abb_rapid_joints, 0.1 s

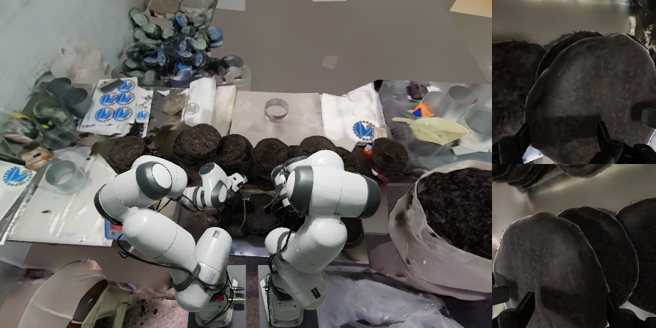R joints -62 9 54 -163 63 157 -59, 321 -120 174, 8 45 -89, -16 -87 -46, 80. L joints 69 34 -61 -159 19 163 -1, 332 10 167, -13 -44 -89, -14 -88 46, 77. Camera -189 16 1408, 53 -1 -85, -1 -100 0
T_ROB_R: MoveAbsJ [-62.0,9.0,54.3,-163.4,63.1,157.2,-59.0], vmax, fine, tool0;
T_ROB_R: g_MoveTo 79.6;
T_ROB_L: MoveAbsJ [68.5,34.4,-60.9,-159.0,19.5,163.1,-0.7], vmax, fine, tool0;
T_ROB_L: g_MoveTo 76.7;

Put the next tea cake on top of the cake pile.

T_ROB_R: MoveAbsJ [-56.8,22.9,52.4,-158.7,63.8,163.4,-60.4], vmax, fine, tool0;
T_ROB_R: g_MoveTo 79.1;
T_ROB_L: MoveAbsJ [61.5,41.8,-54.6,-155.6,21.0,168.5,1.7], vmax, fine, tool0;
T_ROB_L: g_MoveTo 76.5;
